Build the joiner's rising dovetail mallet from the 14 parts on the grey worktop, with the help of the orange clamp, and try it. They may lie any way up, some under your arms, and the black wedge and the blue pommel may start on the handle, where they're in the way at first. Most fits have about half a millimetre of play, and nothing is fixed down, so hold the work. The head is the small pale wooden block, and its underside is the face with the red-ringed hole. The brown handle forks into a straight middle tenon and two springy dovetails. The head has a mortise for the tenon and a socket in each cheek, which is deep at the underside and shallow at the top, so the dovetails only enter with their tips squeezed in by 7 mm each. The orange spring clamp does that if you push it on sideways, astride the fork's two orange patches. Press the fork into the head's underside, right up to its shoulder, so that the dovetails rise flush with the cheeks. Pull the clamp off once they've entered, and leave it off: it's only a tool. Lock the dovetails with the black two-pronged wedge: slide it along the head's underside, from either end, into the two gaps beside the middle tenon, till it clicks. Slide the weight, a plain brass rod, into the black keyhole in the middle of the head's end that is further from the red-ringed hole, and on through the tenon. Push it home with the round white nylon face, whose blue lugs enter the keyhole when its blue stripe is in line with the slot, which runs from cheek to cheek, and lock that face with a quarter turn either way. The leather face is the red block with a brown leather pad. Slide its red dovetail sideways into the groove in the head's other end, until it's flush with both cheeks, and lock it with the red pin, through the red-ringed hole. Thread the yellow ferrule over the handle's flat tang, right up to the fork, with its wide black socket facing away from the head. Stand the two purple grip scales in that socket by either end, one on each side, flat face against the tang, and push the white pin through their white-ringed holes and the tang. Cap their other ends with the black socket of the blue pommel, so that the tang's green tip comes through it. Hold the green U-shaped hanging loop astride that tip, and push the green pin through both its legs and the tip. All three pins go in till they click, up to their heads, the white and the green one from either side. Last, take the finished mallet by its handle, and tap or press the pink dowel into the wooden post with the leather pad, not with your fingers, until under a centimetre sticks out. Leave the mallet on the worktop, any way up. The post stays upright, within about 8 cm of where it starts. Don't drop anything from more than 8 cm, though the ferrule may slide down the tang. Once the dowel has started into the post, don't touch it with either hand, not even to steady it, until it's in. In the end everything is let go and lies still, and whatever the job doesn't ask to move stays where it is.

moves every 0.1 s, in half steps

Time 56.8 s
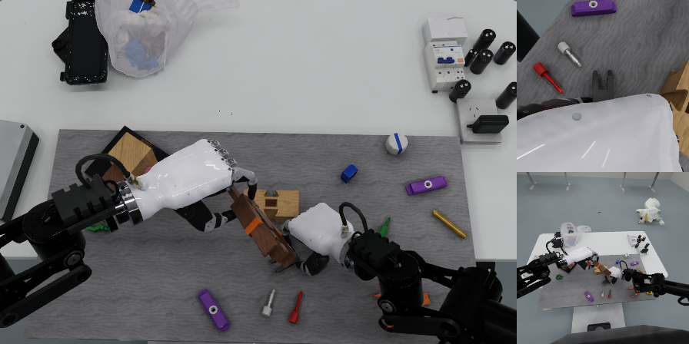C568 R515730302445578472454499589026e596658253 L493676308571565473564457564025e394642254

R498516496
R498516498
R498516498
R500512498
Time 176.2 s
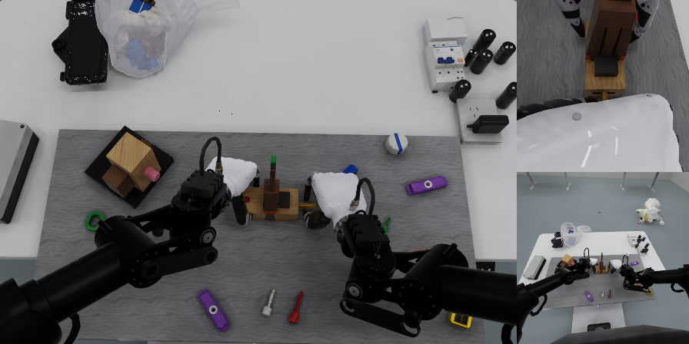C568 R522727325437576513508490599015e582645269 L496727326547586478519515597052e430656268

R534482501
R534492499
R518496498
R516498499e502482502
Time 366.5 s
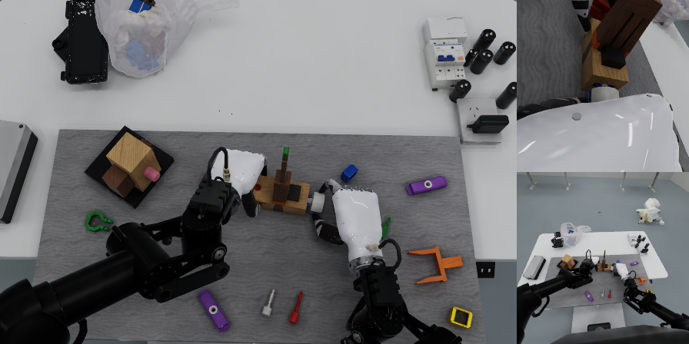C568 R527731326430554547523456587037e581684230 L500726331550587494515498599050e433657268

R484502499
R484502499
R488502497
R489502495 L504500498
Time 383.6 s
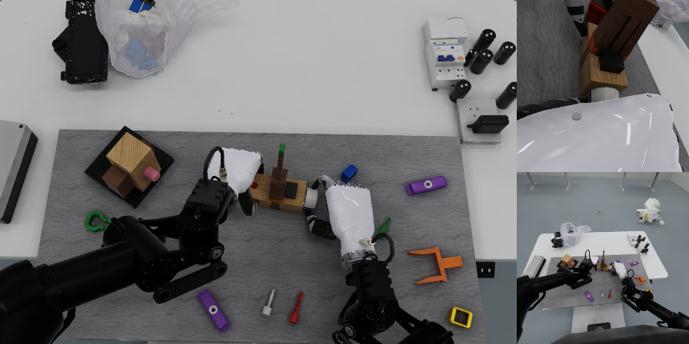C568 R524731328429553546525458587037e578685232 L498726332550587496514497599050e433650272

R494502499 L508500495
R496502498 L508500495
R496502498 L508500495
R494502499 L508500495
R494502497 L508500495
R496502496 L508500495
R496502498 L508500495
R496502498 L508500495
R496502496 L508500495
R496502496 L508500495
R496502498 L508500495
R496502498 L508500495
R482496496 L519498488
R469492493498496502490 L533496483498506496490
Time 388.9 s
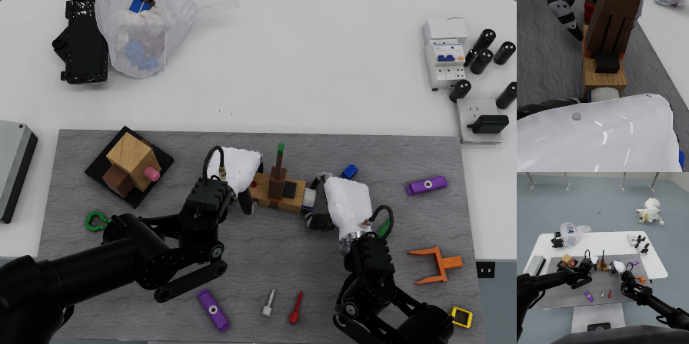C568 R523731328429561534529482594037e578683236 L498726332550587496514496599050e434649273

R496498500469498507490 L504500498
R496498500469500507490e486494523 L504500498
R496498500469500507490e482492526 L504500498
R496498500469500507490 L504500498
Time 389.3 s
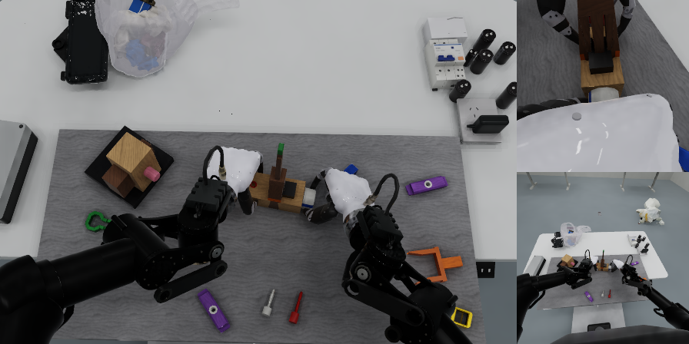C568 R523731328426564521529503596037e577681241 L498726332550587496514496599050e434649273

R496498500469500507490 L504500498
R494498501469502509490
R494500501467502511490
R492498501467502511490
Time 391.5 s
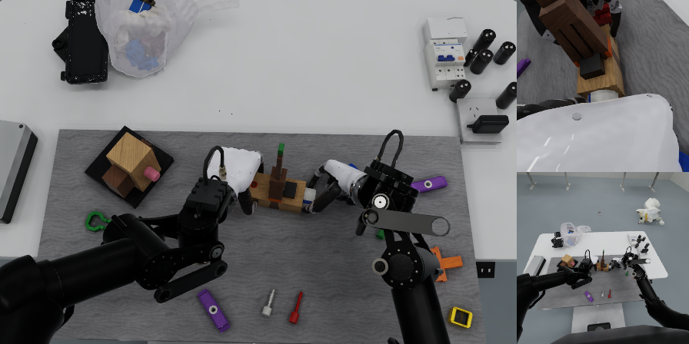C568 R522730328421561496525538589049e557680250 L498726332550587496515496599050e434649273

R500502498500500500505
hold
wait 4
R500500500514502497500
R500500500528502495500
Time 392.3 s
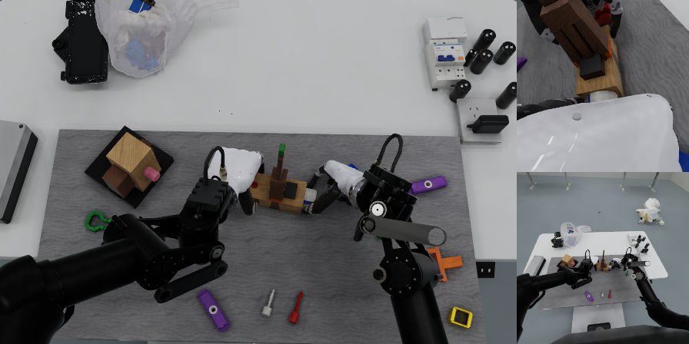C568 R522730328421562499526535590051e557681248 L498726332550586496515496599050e434649273

R498502498533500493500
R498504496533500493500e538524450
R497504492533498493500e542520452
R497506492533498493500
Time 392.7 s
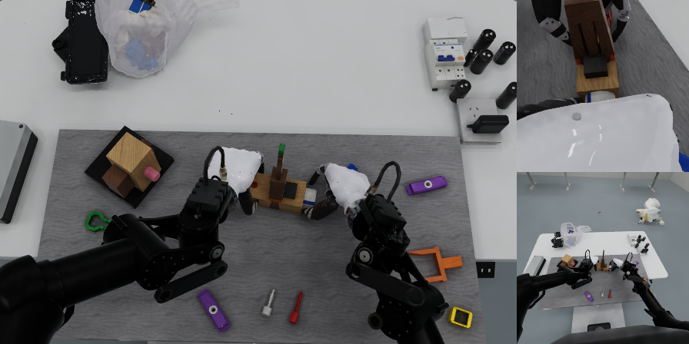C568 R523730329425564518528506596051e563687237 L498726332550587496515496599050e434649273

R497506492533498493500
R497506492533500493500
R497508492531500491500e536502475
R497508492531498491500e541496486
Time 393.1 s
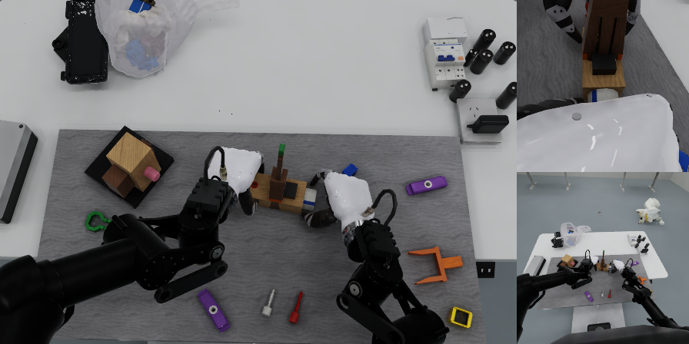C568 R523730328427562530528487595051e565689229 L498726332550587496515496599050e434649273

R500500500500500500500
R500500500500500500500
R499496506510502499500
hold
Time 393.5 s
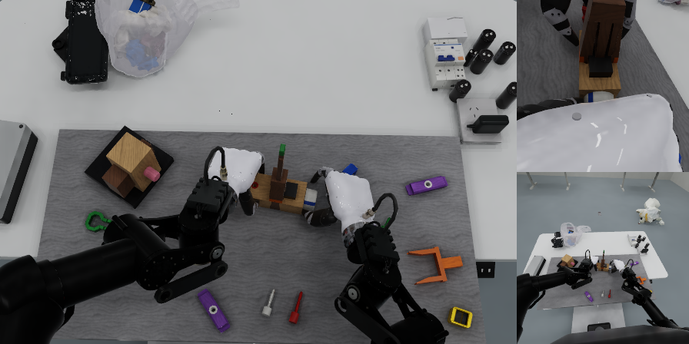C568 R523729329427561532529485595051e565689228 L499726332550587495515497599050e434649273

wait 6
R501506494498498498500
R503508492498496496500
R505512487500496496500
R507506493e535490511
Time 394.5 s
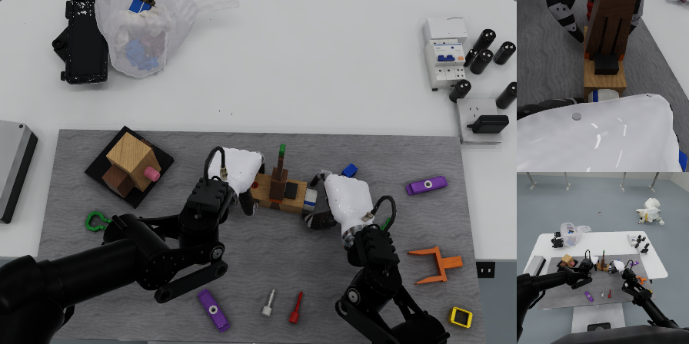C568 R523731327427562530527485595051e567689228 L499726332550587495515497599050e434649273

R506504495512498495500e543490506
R508500503523498490500
R504506498527500491500
R504508496528500493500
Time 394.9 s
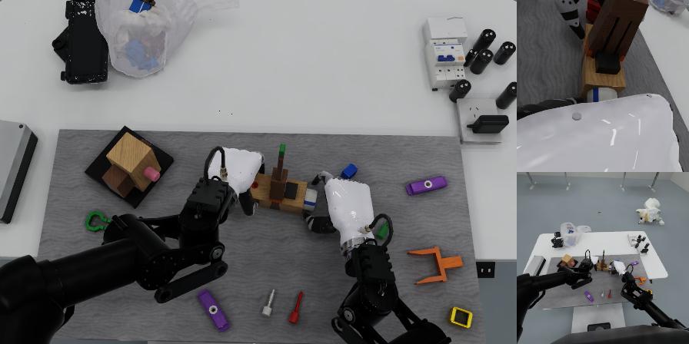C568 R524730328430559540525467591051e571688227 L499726332550587495515497599050e434649273

R501508494514500497460e520494502
R502506496502500498460e521492512
R504502500500498498466
R504500500500500500466
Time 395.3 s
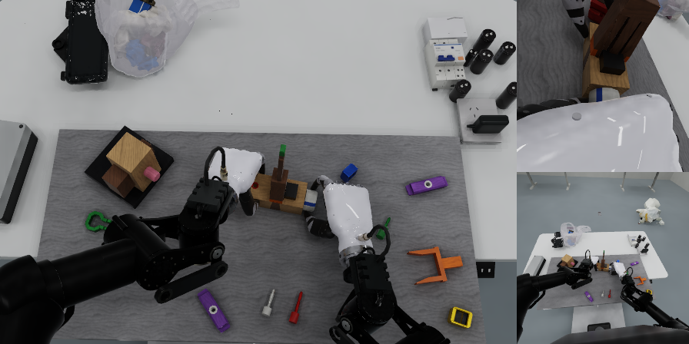C568 R524731327431558542525464590038e574688227 L499726332550586495515497599050e434649273

R504500500500500500466
R502502500488502501490
R500500502476502504490
R500500502472500505490
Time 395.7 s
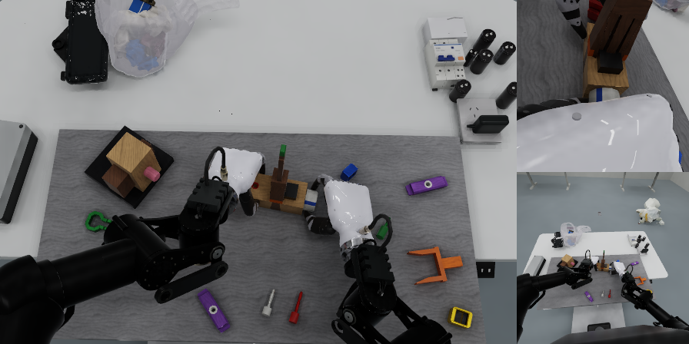C568 R524731327430561536526474593038e574687230 L499726332550586495515497599050e434649273

R500498502472498505490e509488531
R500498500472500507490e507488533
R500498502472500507490
R500498502472500505490
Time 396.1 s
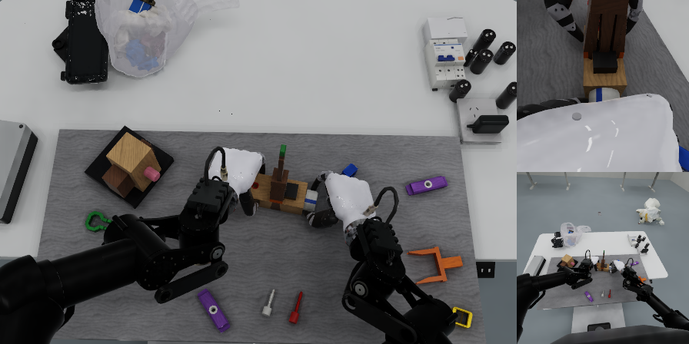C568 R524731327427564523526495596038e574685236 L499726332550586495515497599050e434649273

R500498502472500505490
R500498502472500507490
R500500502472500507490
R500500502472500507490
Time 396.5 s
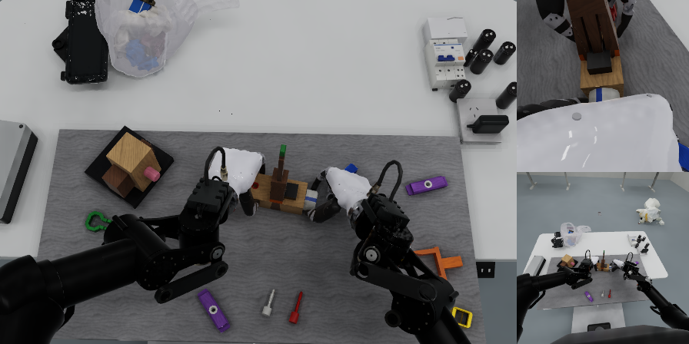C568 R524731327424564510526516595038e571682242 L499726332550586495515497599050e434649273

R500500502472500505490
R500500502472500505490
R498500502471502509490
R498500502482502506490
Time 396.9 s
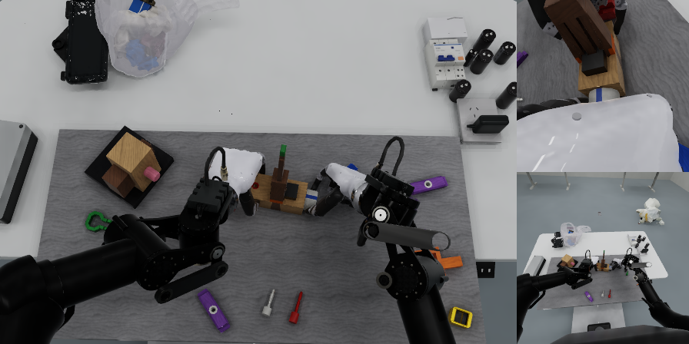C568 R524731327422562497524534591038e560681247 L499726332550586495515497599050e434649273

hold
hold
hold
hold
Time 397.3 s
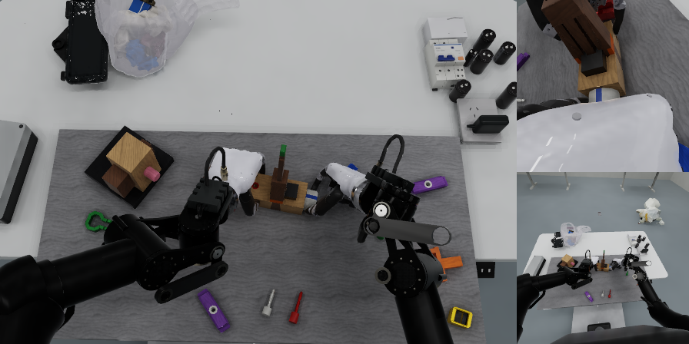C568 R524731327422562497524536590038e559681248 L499726332550586495515497599050e434649273

R500500502500502500522 L498500502500498500519
R500500502500502500522 L498500500500500500519
R498500500500500502519 L498500500500500500515
R498498500500500502506 L500496504502500500505
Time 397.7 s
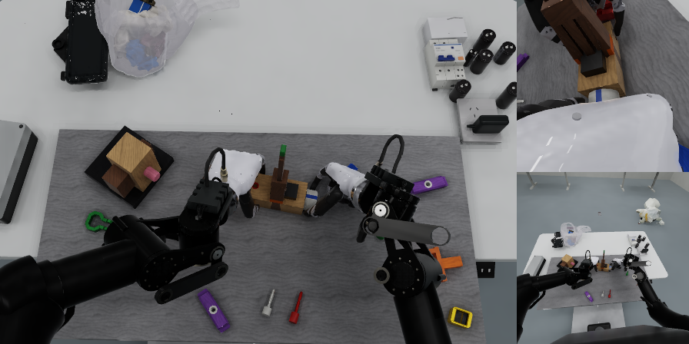C568 R523731327422562497524536590050e558681248 L499727331550586495515497599058e434649273

L500496504
L500496504
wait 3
R512496495516500497500 L490476503
R525492492531502493500 L480454504
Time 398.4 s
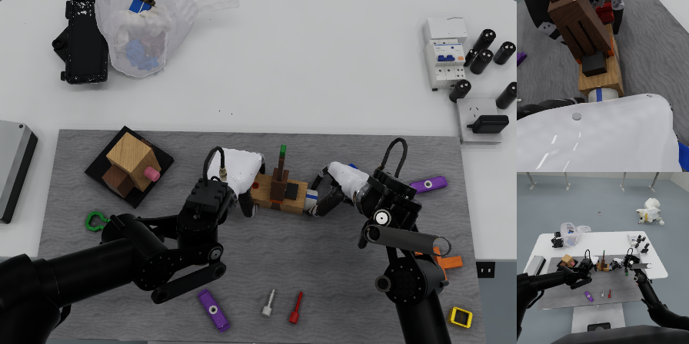C568 R525730327422563503526528593051e560683244 L498723331550586495515497599059e432647273

R531492487535502491500 L473442509
R529488487535500491500e557520438 L471442509
R525476488535498493500e559512446 L453458516500510502500
R527470487533498491500 L436476526500522504500
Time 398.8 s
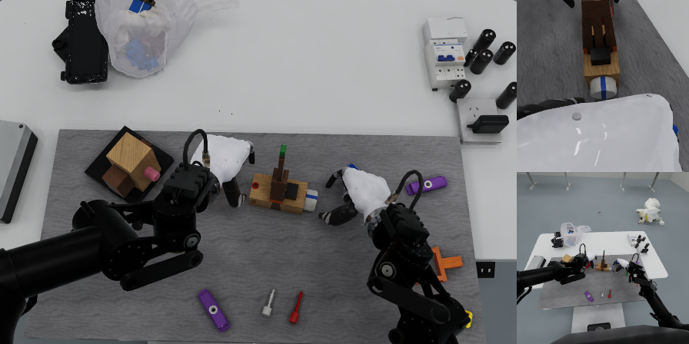C568 R531725326426564520527501596051e569687232 L492714333550586491522497598059e424640274

R515480493520500494500 L446488523500514504500
R484480499506496499511 L452500523500514502500
R465472507502494502511 L457510516500522502500
R461468508502492502507 L450512521500516504500
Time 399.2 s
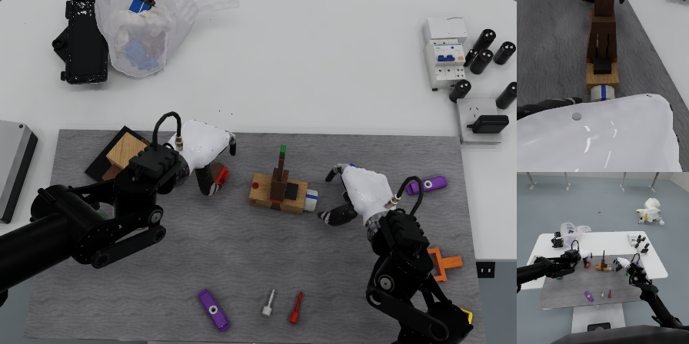C568 R528720326426564522525495597058e570688231 L483714337546587485535497594059e419637273

R464480505498494500500 L463512515500512502500
R469490507496498500500 L473510511500510502500
R470496505496498500500e492494523 L478512506498506502500
R476500502496498500500e498494518 L484508505500506502500
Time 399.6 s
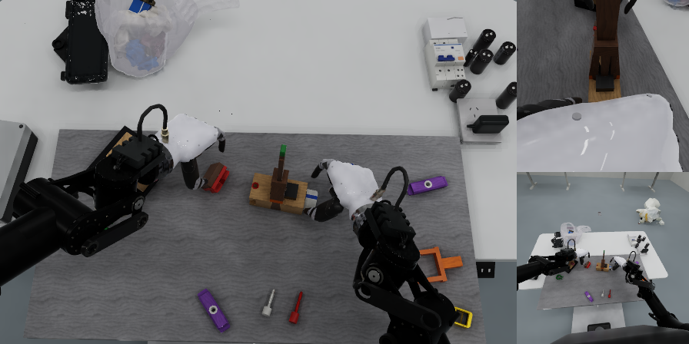C568 R523719327426564519523498597058e567687234 L477716339544588482541497591059e418637273

R484498505 L488508503
R486498503498500500500 L490508501498504500500
R484498501 L490508501
R486500501496498500500 L492506501500504500500
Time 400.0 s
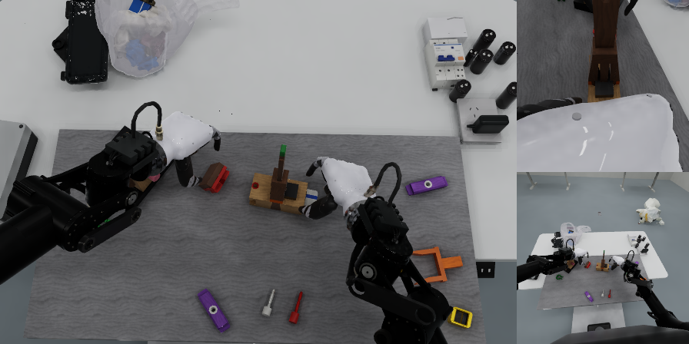C568 R521718328426564519523498597058e566687236 L475716340544588481543498590059e418637273

R486500501 L494508499
R488498503 L494506501500504500500
R492498501 L496506500
R496500500 L500504498
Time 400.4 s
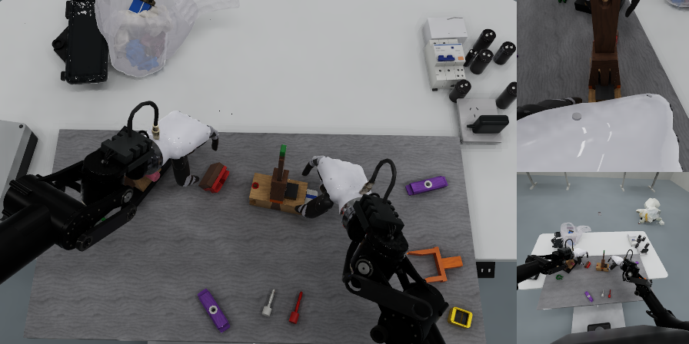C568 R519718328426565517523500597059e565686237 L474717341543588481546497589059e418638273

L502504496
L502504496
L502504498
hold
hold
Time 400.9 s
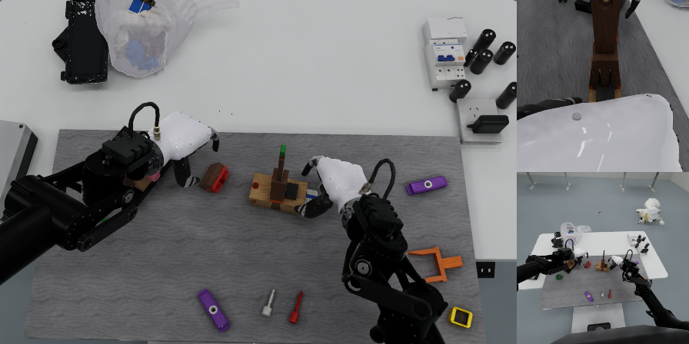C568 R519718328426565517522500597059e565686237 L474717341543588480546497589059e418638273

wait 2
R492514503 L504516498
R488526503 L506528495
R488528501 L507530493
R490522501 L508524495
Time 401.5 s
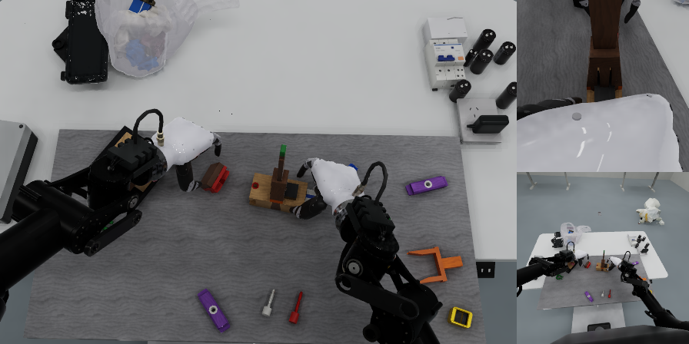C568 R517723328426565517522500597059e564686238 L475722340543588480546497589059e420641273

R492516501 L506520497
R494512503e509494509 L506516497
R496512502e511494511 L504512498
R502512502 L504512498
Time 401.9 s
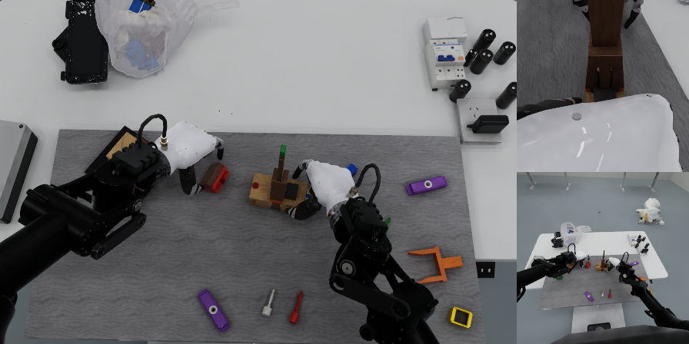C568 R515725329425564517522500598059e565686239 L476725340543588480546497589059e422643273

R500512500 L504512498
R498510500 L504512498
R496508502 L504510498
R498504500498500500460 L502506500498500500460
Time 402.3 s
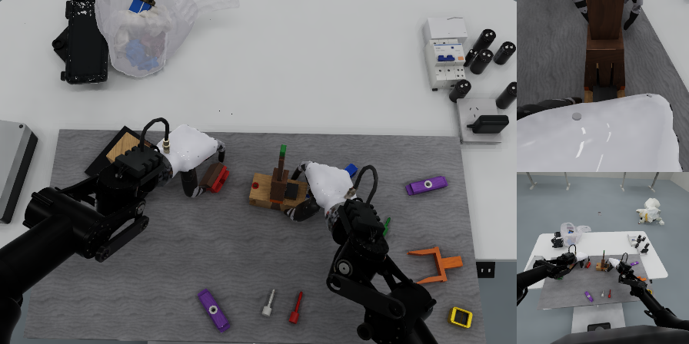C568 R515727329426565517522500597054e564686239 L477727339543588480546498589054e423644272

R500502500498500500460e507496505 L500502500498500500460
R500500500500500500460 L500498502500498500460
R502500500500500500460 L500498500500498500460
R502500500500500500460 L500500500500500500460
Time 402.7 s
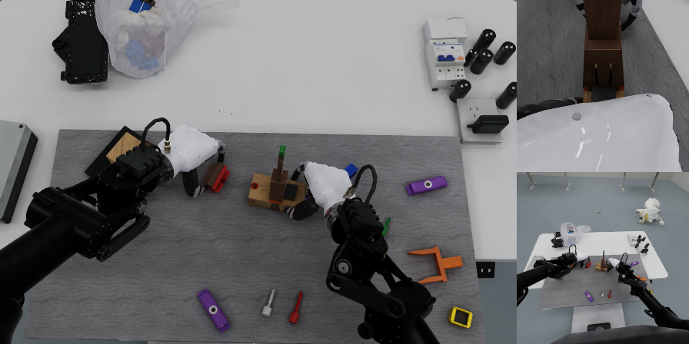C568 R514727329425565517522501597049e565685240 L477727339543588480546498589049e423644272

hold
hold
hold
hold
R500494500500496500490 L500470500
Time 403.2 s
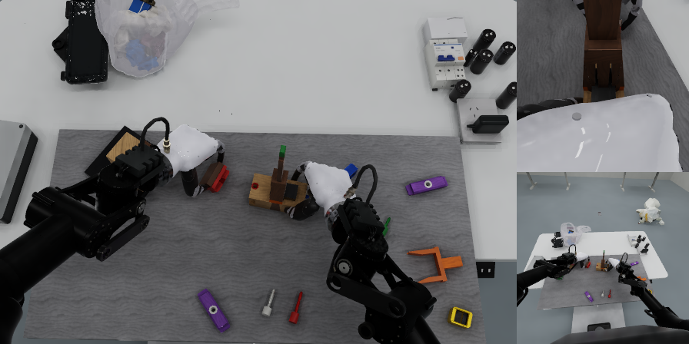C568 R514727329425565516522501598049e566685240 L477727339543588479546499589049e422644272

R500488502500492500490 L500442500
R501490506500482500490 L501434514503490488490
R501492508502474500490 L504444518504482476490
R505496510502474500490 L505468514503478472490
